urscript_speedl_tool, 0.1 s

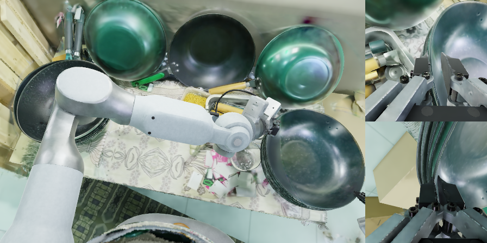R 536 812 105, -2 85 53, -60 -43 67, 4. L 312 779 337, 64 66 39, 68 -27 -68, 14. Camera 939, 0 92 39, 100 0 0

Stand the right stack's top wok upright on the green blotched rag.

speedl(in_tool([0.000, 0.000, 0.000, 0.00, 0.00, 0.00]), a=5) # right
rq_move(255) # right
speedl(in_tool([0.009, 0.002, -0.012, 0.00, 0.00, 0.00]), a=5) # left
rq_move(219) # left
